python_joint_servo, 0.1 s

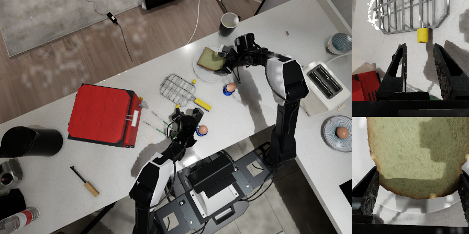R joints -12 117 -88 17 25 -36, 489 -368 49, 45 27 -85, 51 -86 0, 79. L joints -55 127 -76 -25 38 49, 383 -57 67, 74 -26 -62, -67 -34 -66, 29. Camera 246 45 865, 15 -9 -98, -50 -86 0
right.servo_j([-0.212, 2.042, -1.528, 0.292, 0.436, -0.620])
right.gripper.move(0.079)
left.servo_j([-0.968, 2.210, -1.318, -0.441, 0.667, 0.850])
left.gripper.move(0.029)

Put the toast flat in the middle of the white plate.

right.gripper.move(0.075)
left.servo_j([-0.970, 2.211, -1.318, -0.438, 0.669, 0.849])
left.gripper.move(0.030)
